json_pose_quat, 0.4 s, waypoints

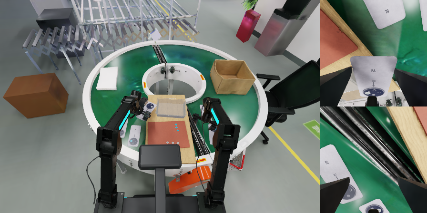R 429 -290 79, 1 -1 -100, 53 85 0, 83. L 485 125 132, 34 -21 -91, 50 86 -1, 74. Camera -104 27 922, 64 -2 -76, -1 -100 2
{"right": {"position": [0.429, -0.290, 0.079], "rotation": [0.006, 0.276, 0.961, -0.004], "gripper": 0.083}, "left": {"position": [0.485, 0.125, 0.132], "rotation": [0.197, 0.254, 0.945, -0.060], "gripper": 0.074}}

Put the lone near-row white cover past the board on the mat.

{"right": {"position": [0.443, -0.380, 0.049], "rotation": [0.021, 0.118, 0.993, -0.003], "gripper": 0.084}, "left": {"position": [0.543, 0.169, 0.096], "rotation": [0.213, 0.111, 0.970, -0.026], "gripper": 0.058}}
